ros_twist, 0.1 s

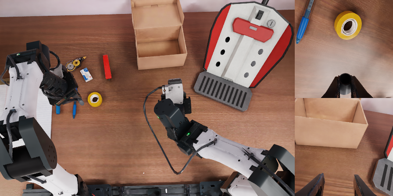R 333 -71 136, 90 -5 -44, 2 -99 15, 33. L 318 257 132, -2 -35 -94, 48 -82 30, 12. Camera 18 25 913, 35 -1 -94, -3 -100 0

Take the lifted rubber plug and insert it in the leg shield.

right_twist: {linear: {x: -0.028, y: 0.137, z: -0.008}, angular: {x: -0.07, y: -0.06, z: 0.15}}
right_gripper: {position: 0.034}
left_twist: {linear: {x: 0.048, y: -0.088, z: 0.017}, angular: {x: -0.04, y: -0.15, z: -0.26}}
left_gripper: {position: 0.005}
